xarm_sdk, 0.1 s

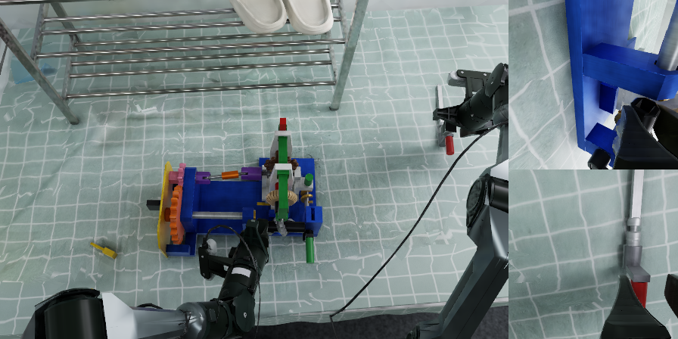R 456 -464 71, 14 -1 -99, -17 -99 -1, 35. L 247 -21 81, 81 -29 -51, 53 -4 85, 21. Camera -8 -1 899, 43 -1 -90, -5 -100 -1
right.set_servo_cartesian([455.7, -464.0, 71.2, -179.4, -8.1, -10.0])
right.set_gripper_position(312)
left.set_servo_cartesian([247.0, -21.2, 81.0, 121.1, 7.1, 74.6])
left.set_gripper_position(187)

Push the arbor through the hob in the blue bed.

right.set_servo_cartesian([455.6, -464.1, 71.0, -179.4, -8.1, -10.0])
right.set_gripper_position(319)
left.set_servo_cartesian([251.8, -23.0, 81.1, 121.6, 6.4, 74.0])
left.set_gripper_position(0)
